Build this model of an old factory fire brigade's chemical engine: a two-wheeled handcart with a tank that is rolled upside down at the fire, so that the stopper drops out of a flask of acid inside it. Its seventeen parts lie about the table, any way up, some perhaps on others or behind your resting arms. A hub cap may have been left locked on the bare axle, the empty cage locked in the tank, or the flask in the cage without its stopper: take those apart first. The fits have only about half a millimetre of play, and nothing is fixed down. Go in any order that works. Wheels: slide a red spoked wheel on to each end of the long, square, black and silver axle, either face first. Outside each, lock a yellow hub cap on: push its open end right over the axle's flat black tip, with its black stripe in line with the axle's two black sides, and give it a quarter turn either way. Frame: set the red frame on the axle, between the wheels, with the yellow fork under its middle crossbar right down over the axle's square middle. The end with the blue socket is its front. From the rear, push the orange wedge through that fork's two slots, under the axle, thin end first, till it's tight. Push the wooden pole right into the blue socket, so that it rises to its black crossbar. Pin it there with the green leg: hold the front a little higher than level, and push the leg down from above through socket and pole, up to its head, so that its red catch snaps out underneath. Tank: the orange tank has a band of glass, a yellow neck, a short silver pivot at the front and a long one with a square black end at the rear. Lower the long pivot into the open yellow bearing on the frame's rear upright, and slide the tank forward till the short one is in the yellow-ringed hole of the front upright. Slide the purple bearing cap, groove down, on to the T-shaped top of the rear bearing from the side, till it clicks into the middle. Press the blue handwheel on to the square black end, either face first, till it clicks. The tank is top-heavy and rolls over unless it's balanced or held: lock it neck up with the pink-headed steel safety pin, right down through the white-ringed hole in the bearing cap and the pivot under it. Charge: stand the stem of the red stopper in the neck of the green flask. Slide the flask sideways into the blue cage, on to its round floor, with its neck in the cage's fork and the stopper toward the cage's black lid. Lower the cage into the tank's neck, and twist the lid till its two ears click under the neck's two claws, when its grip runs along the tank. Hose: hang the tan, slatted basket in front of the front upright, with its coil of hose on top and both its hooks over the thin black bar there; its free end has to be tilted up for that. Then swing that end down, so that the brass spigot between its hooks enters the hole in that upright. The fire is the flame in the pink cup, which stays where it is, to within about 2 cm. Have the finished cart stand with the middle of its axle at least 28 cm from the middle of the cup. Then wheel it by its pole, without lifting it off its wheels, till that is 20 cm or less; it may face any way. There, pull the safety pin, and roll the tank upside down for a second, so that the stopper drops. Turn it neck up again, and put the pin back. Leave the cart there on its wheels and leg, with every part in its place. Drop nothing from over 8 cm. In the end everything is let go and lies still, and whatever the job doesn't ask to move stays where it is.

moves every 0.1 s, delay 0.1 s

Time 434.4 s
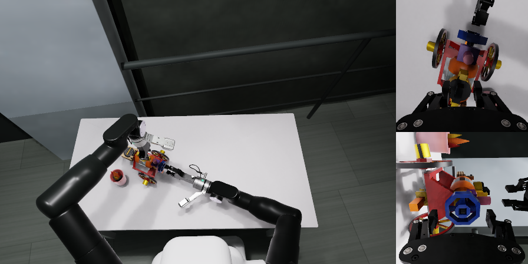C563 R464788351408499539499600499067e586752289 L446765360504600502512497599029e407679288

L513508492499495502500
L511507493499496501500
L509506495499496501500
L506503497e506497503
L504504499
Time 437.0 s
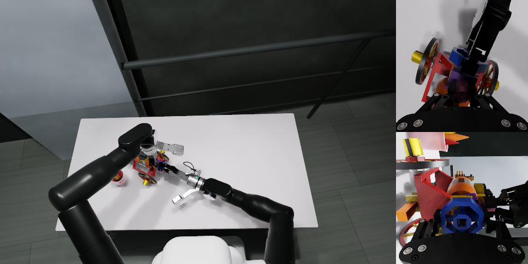C563 R457788355408499540499600500054e579753291 L452780357501600500503500600016e411683293

R500500499500500500486 L499500500500500500485
R500500499500500500486 L499500500500500500485
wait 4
L500496500
L500492500
L500486500
L500482501
L500479501
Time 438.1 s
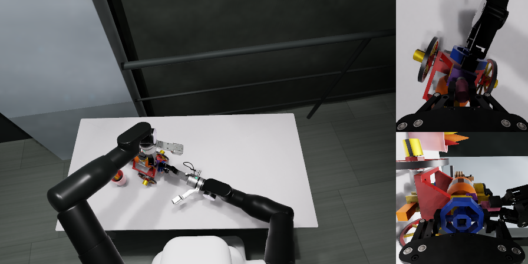C563 R457788354408499540498600500054e579753291 L451776356501600500503500600015e411682292

L501478501
L501479501
L502481502
L502488502
L502495502
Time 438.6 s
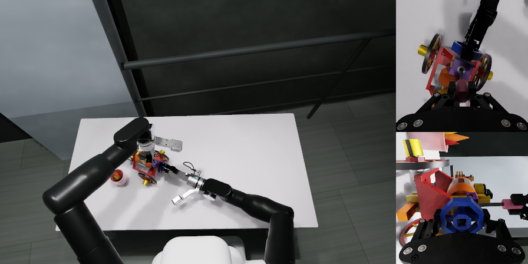C563 R457788354408499540499600500054e580753291 L451768356500600500503500600015e411678290

L502498501
L502498501
L502498500
L502498500
L502498500
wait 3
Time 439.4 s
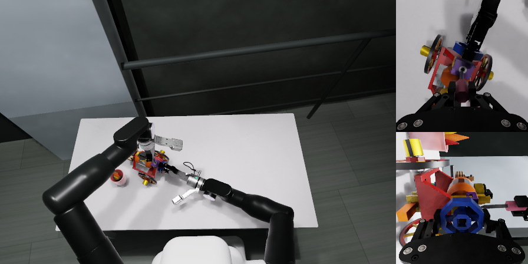C563 R457788354408499540499600500054e579753291 L451767357501600500503500600015e411678290

hold
R500500500493500504490
R500500500485500507490
R499500500482500508490
R499499500483500508490
R499500499483500509490
R499500499483500509490
